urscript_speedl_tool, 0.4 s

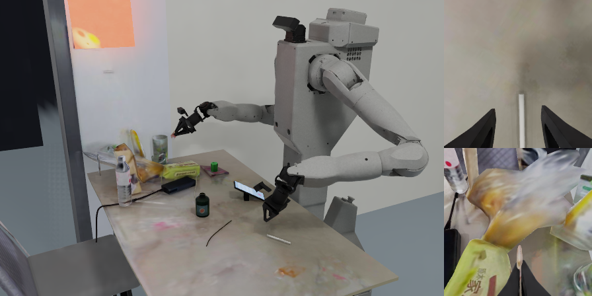R -239 704 2146, -76 51 -40, -50 -6 87, 2. L 183 835 1504, -33 92 21, 58 3 81, 41. Camera 926, 0 34 94, 100 0 0

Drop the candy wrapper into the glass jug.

speedl(in_tool([-0.037, 0.230, -0.016, -0.74, -0.10, -0.14]), a=5) # right
rq_move(255) # right
speedl(in_tool([-0.027, 0.004, 0.046, -0.03, -0.01, -0.01]), a=5) # left
rq_move(139) # left
